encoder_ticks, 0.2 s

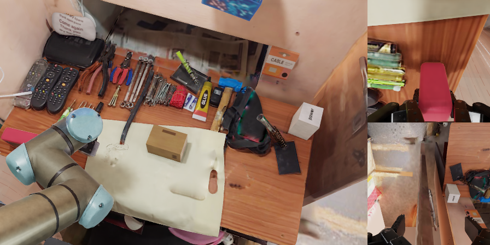R joints 45 -128 111 -94 -69 -41, 371 -355 434, 49 2 -87, -3 100 1, 87. L joints 68 -98 147 -122 -58 -121, 306 483 56, -5 59 -81, -100 -8 0, 41. Camera 131 18 909, 39 13 -91, 31 -95 0
2565,593,3309,974,1257,1582,87,2820,929,3726,662,1383,673,41

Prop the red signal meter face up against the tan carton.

2565,593,3309,974,1257,1582,87,2852,902,3719,657,1361,718,1
